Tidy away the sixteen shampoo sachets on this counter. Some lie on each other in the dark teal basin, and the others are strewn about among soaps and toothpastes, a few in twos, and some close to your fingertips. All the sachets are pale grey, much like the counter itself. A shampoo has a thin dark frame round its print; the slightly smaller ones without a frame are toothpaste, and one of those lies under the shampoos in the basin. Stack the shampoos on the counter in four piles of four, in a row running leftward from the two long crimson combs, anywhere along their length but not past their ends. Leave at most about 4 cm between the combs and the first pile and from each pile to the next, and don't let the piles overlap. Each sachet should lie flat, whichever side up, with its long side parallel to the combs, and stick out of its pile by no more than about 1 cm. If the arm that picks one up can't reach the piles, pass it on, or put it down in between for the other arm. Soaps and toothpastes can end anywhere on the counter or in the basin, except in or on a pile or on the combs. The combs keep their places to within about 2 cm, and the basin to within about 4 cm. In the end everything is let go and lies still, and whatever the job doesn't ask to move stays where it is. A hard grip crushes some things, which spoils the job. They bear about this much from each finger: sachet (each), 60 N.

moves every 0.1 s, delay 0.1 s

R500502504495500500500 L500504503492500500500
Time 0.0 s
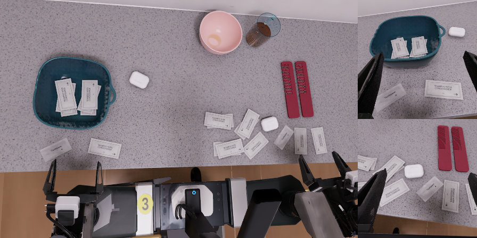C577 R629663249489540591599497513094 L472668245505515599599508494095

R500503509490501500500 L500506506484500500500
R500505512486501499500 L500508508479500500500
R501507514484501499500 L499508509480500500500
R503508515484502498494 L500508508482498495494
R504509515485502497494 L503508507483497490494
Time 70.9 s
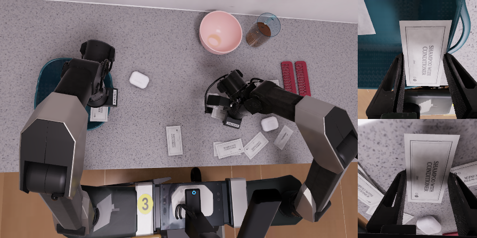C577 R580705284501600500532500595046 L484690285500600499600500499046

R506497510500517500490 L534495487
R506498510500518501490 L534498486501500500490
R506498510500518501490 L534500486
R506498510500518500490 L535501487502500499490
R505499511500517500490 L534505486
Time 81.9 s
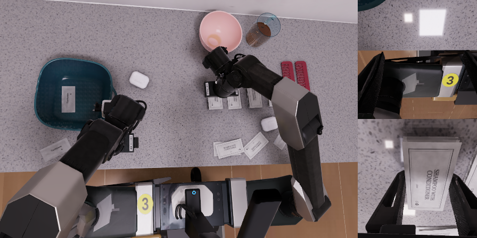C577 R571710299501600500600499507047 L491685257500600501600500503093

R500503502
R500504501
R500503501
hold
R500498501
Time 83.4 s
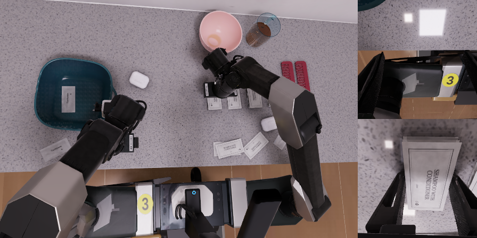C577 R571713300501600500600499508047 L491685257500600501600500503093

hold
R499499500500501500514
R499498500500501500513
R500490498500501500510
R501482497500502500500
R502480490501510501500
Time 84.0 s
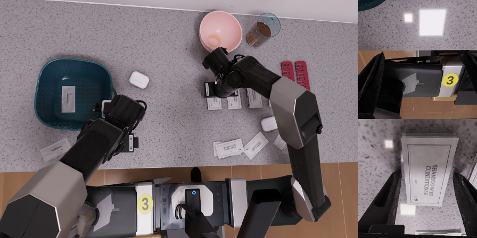C577 R572710299501600499600499506059 L491685257500600501600500503093

R503482482501517501500
R506489476500518500500
R505493475500517500500
R506497475500518500500
R506498474500518500500
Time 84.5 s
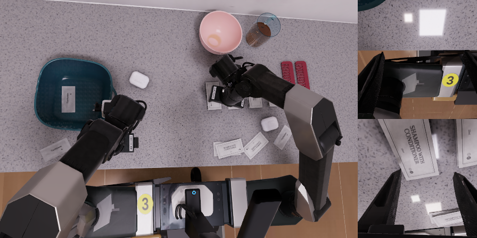C577 R575705290500600500596500472059 L491685257500600501600500503093

R506499474500518500505
R506499474500518500505
R506499475500517500500
R506499475500517500500
R507499475500518500500
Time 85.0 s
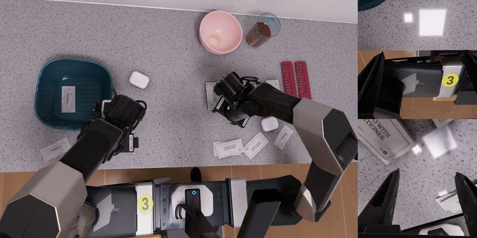C577 R578704278500600500581500441063 L491685257500600501600500503093

R507500474500518499500
R507500475500518499500
R506500475500517500500
R506500475500517500500
R506499475501518500500
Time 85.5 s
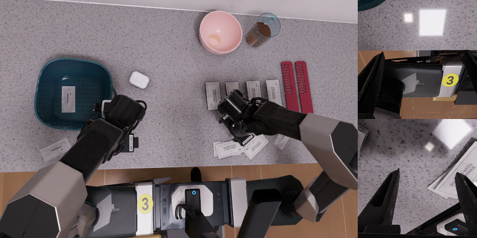C577 R581705267500600499556500417063 L491685257500600501600500503093

R507501475501518500505
R507502475500517500505
R505502484500509499500
R503505488500507500500
R502508488500510500500
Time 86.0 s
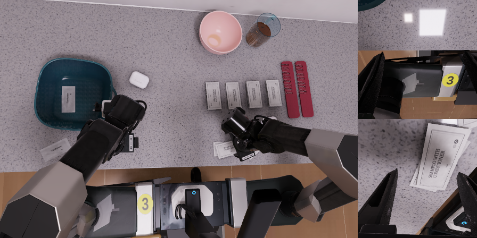C577 R583705258499600500533501406068 L491685257500600501600500503093

R504508487500509499500
R502508492500505499500
R501508495
R501509497500501500500
R502508497
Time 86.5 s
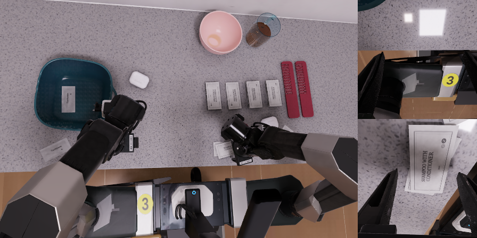C577 R584709255499600501525501403068 L491685257500600501600500503093

R502509497
R501509498
R501508498
R501505499
R501503499
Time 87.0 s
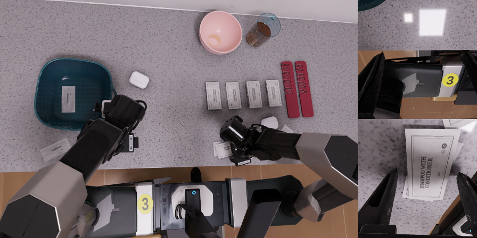C577 R584711255499600501525501403068 L491685257500600501600500503093

R501502499
R501502499
R501502499
R501502499
hold
hold
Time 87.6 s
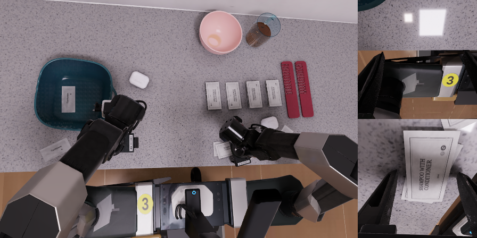C577 R584712254499600500525500403068 L491685257500600501600500503093

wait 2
R500500500500501500469
R500500500500501500469
R500500500500500500482
R500500500500500500492
R500500500500500500492
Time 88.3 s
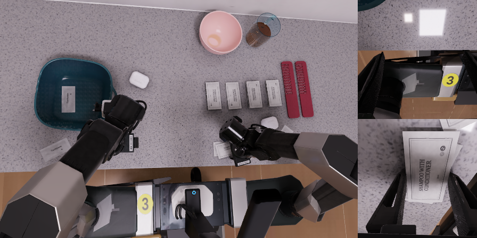C577 R584712254499600500524500403046 L491685257500600501600500503093

R500500500500500500492
R500491501
R499483502500498500490
R496480511500490500490
R492481519501484501490
R492487523501483501490
R493492524500483501490
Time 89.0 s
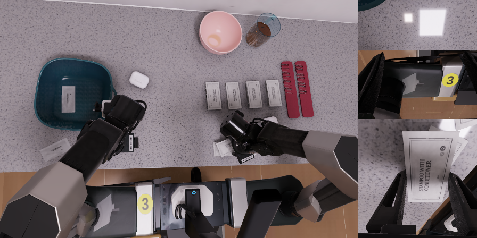C577 R582705259500600500544500410046 L491685257500600501600500503093

R493496524500483500490
R493497524500483500490
R493498524500483500490
R494499524500483500490
R494499524499483500490
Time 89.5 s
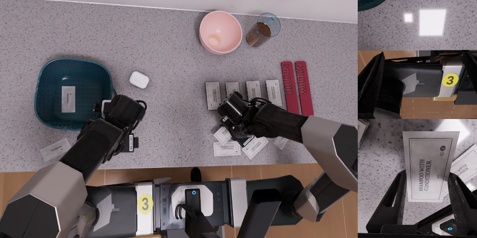C577 R579703271500600501571501430046 L491685257500600501600500503093

R493499524499483500490
R493499524500483500490
R493499523500483500490
R494499523500483500490
R494499524500483500490
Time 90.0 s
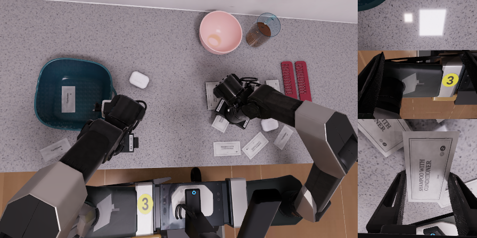C577 R576703282500600501590500457046 L491685257500600501600500503093

R494500524499483500490
R493500524499482500490
R493501524500482500490
R493501523500483500490
R496501514500491500490
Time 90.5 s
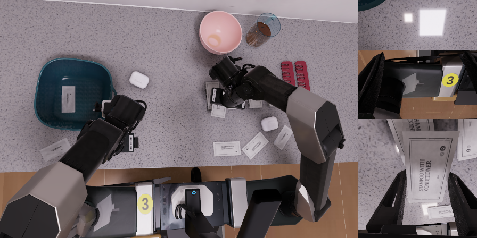C577 R573702293500600501599500489046 L491685257500600501600500503093

R497504512499492500490
R498505512499489500490
R497505513500491500490
R499507508500495500490
R499507505500496500490
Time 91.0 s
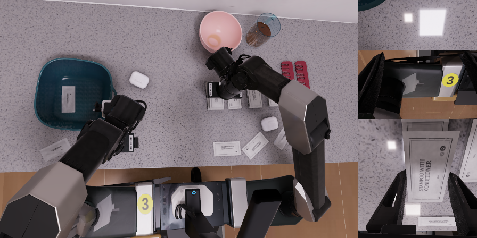C577 R571705297501600500600499504046 L491685257500600501600500503093

R500507503500497500490
R500506503
R500505502
R501507501
R501506500
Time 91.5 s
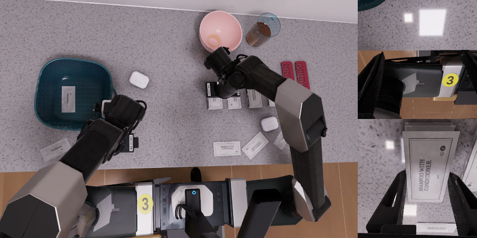C577 R571708299500600501600500506046 L491685257500600501600500503093

R501503500
hold
hold
hold
R500499501500499500514
R500499501500499500514
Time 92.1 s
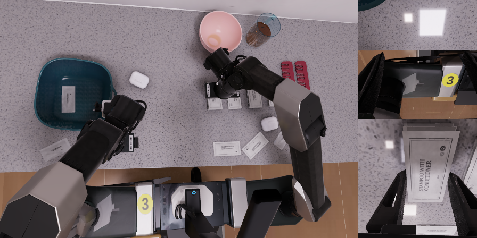C577 R571709298501600500600499507049 L491685257500600501600500503093

R500490498500502500511
R501482496500505500500
R502482490500512501500
R502485484501517501500
R504492479500518500500
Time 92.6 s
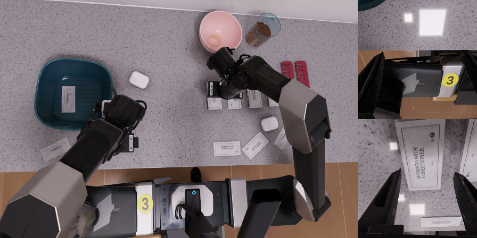C577 R573704296501600500599499489059 L491685257500600501600500503093

R503495478500518500500
R504497478500518501500
R504498478501518501500
R504498478501518500500
R503498477500517500500
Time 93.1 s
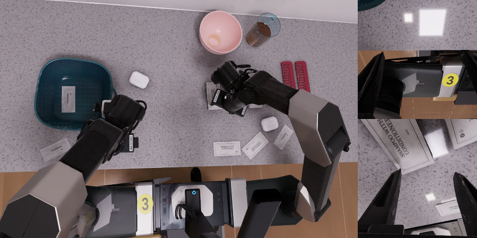C577 R575704285500600500589500455059 L491685257500600501600500503093

R504498478500517500505
R504499478500518500505
R504499478500518500500
R504499478500518500500
R504499478501518500500
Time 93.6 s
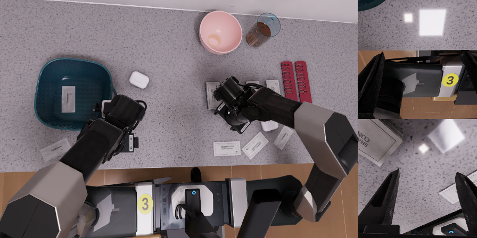C577 R578704275501600499568499427064 L491685257500600501600500503093

R504499478501517500500
R504499478500517500500
R504499479500518500500
R504500479501518501500
R504500478501517501500
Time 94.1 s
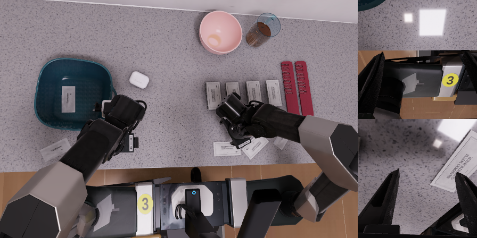C577 R580705265500600499539499408064 L491685257500600501600500503093

R505502478500517500500
R504503479500518500500
R503507482500515500500
R503509485500511500500
R503508489500509500500
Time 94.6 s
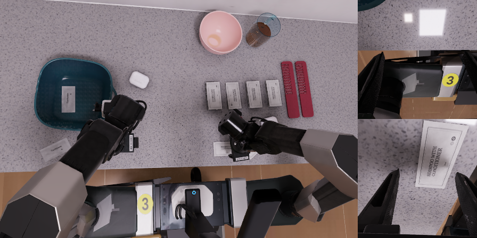C577 R582707257500600499510499400064 L491685257500600501600500503093

R501508493500504500500
R500507496
R500508497500501500500
R500507497
R500507498
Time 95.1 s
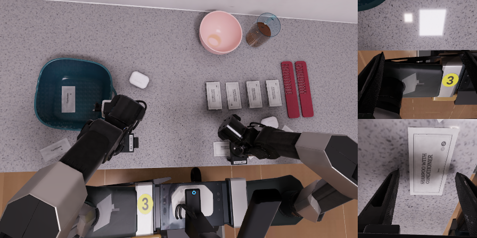C577 R582711255499600500505500400064 L491685257500600501600500503093

R500507498
R500507498
R500505498
R500502499
hold
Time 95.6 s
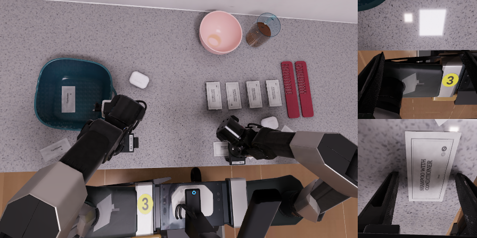C577 R582713255499600500505500400064 L491685257500600501600500503093

hold
R500501499500500499473
R500501499500500499473
R500500499500500500485
R500500499500499500492
